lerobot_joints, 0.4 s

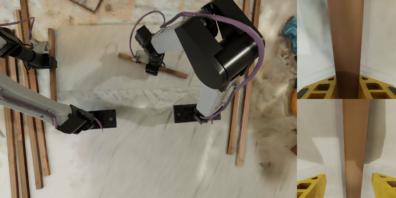R joints 35 120 56 -28 0 -34, 248 -64 28, -3 -3 -100, 93 -36 -2, 54. L joints 39 130 72 -33 0 39, 283 464 21, -2 -1 -100, 0 -100 1, 19. Camera 57 -1 674, 3 -3 -100, -7 -100 3
{"right_j1.pos": 34.8, "right_j2.pos": 119.8, "right_j3.pos": 55.6, "right_j4.pos": -28.0, "right_j5.pos": 0.4, "right_j6.pos": -34.2, "right_grip.pos": 57, "left_j1.pos": 38.6, "left_j2.pos": 130.0, "left_j3.pos": 71.7, "left_j4.pos": -33.1, "left_j5.pos": -0.5, "left_j6.pos": 38.7, "left_grip.pos": 20}

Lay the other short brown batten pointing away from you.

{"right_j1.pos": 34.5, "right_j2.pos": 123.1, "right_j3.pos": 55.1, "right_j4.pos": -22.2, "right_j5.pos": 0.1, "right_j6.pos": -34.0, "right_grip.pos": 12, "left_j1.pos": 38.6, "left_j2.pos": 131.6, "left_j3.pos": 71.7, "left_j4.pos": -31.0, "left_j5.pos": -0.5, "left_j6.pos": 38.7, "left_grip.pos": 0}
